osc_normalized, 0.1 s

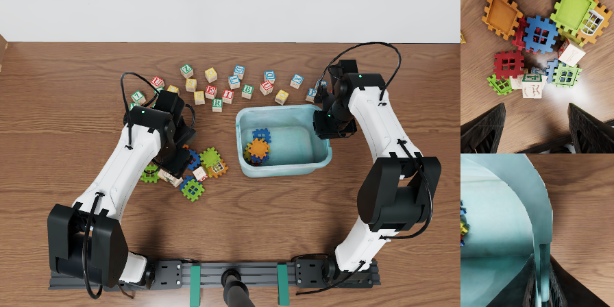R 363 -244 103, -2 1 -100, 6 -100 -1, 13. L 273 177 120, -1 0 -100, -50 -86 1, 65. Camera 20 37 893, 35 -2 -94, -1 -100 2

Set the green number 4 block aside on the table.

[0.000, 0.000, 0.000, 0.000, 0.000, 0.000, 0.89, 0.004, -0.005, 0.004, -0.003, -0.005, -0.003, -0.30]
